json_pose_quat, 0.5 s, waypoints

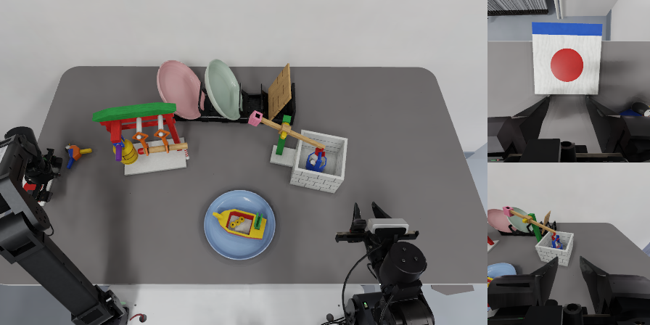R 229 -298 189, 94 3 -34, 2 -100 -1, 39. L 351 554 13, 2 23 -97, 100 -2 1, 63. Camera -3 -9 880, 45 -1 -89, 0 -100 1
{"right": {"position": [0.229, -0.298, 0.189], "rotation": [0.010, -0.818, -0.008, -0.575], "gripper": 0.039}, "left": {"position": [0.351, 0.554, 0.013], "rotation": [0.078, -0.708, -0.696, -0.088], "gripper": 0.063}}

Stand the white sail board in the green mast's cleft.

{"right": {"gripper": 0.040}, "left": {"position": [0.349, 0.566, 0.014], "rotation": [0.088, -0.705, -0.698, -0.090], "gripper": 0.064}}
